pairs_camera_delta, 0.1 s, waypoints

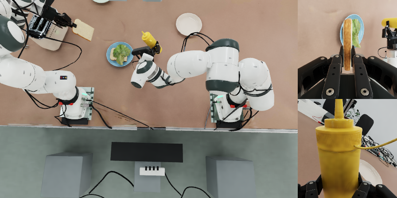R 31 -370 1131, 29 -83 47, 83 -2 -55, 62. L -464 -452 1043, 69 22 68, 71 -3 -71, 15. Camera 1172, 0 -21 -98

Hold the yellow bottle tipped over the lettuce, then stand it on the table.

R: position x=+5 y=-3 z=+1 rotation rx=+4.6 ry=-13.7 rz=+3.0 grip=-40 | L: position x=+42 y=+28 z=+23 rotation rx=+0.1 ry=+0.6 rz=-1.0 grip=+1
